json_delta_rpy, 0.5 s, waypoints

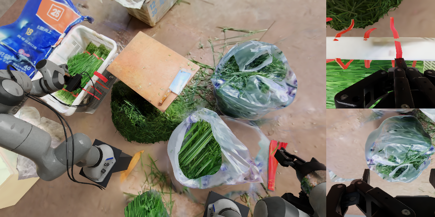R 344 -446 788, 48 -1 -88, 0 100 -1, 88. L 363 780 395, 0 0 -100, -98 19 0, 1. Camera 213 -133 1444, 19 25 -95, 37 -91 -17

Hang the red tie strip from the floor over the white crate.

{"left": {"position": {"x": -0.4, "y": -2.1, "z": -17.2}, "rotation": {"roll": 0.3, "pitch": 0.1, "yaw": -0.1}, "grip": 0.00}}
